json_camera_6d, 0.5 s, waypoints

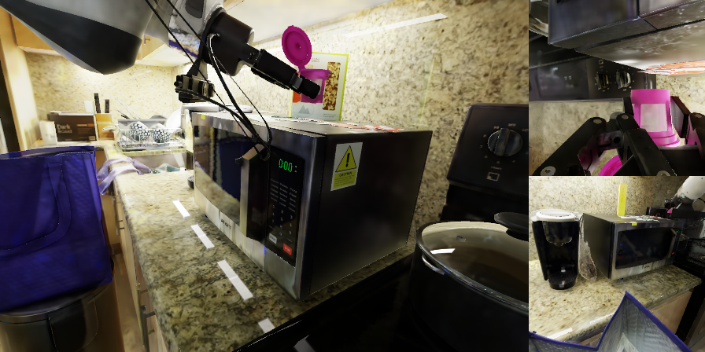R 72 -135 405, 89 44 11, 2 -30 95, 38. Camera 328, 5 -96 -28
{"arm": {"position": [0.072, -0.135, 0.405], "rotation": [-0.454, 0.848, 0.274, 0.024, -0.296, 0.955], "gripper": 0.038}}

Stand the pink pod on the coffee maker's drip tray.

{"arm": {"position": [-0.081, -0.190, 0.541], "rotation": [-0.464, 0.878, 0.117, -0.293, -0.277, 0.915], "gripper": 0.000}}
